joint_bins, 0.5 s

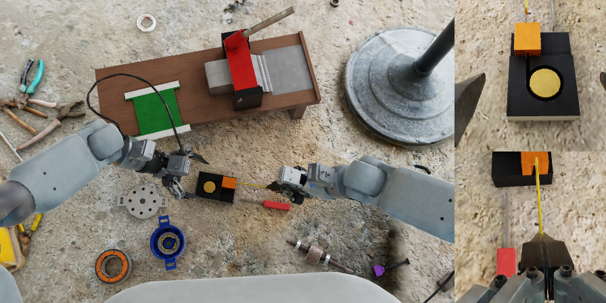R joints -28 42 -58 76 29 2 -23, 352 -113 53, 15 63 -76, 98 -22 1, 2. L joints 19 -57 62 -53 -26 -23 48, 376 52 71, -16 -73 -66, -97 22 -1, 89. Camera 104 7 1197, 29 -2 -96, -5 -100 0

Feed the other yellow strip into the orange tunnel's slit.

125 136 127 115 127 134 128 0 135 111 128 160 129 112 129 227
